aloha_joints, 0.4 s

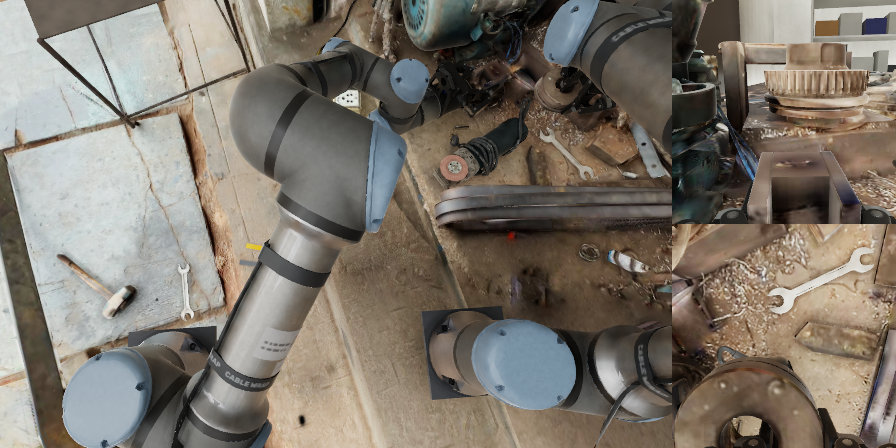R joints -102 -101 -112 -56 90 67, 470 -520 248, -1 0 -100, -98 -17 1, 33. L joints -122 -156 -64 -145 -56 182, 617 -440 123, 41 -91 -6, -91 -41 0, 56. Camera 78 -3 909, 24 -5 -97, -7 -100 4
[-2.131, -2.730, -1.109, -2.526, -0.985, 3.179, 0.64, -1.784, -1.771, -1.960, -0.984, 1.571, 1.177, 0.38]

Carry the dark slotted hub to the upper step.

[-2.019, -2.522, -1.507, -2.343, -0.940, 3.189, 0.17, -1.705, -1.759, -1.999, -0.958, 1.572, 1.202, 0.00]
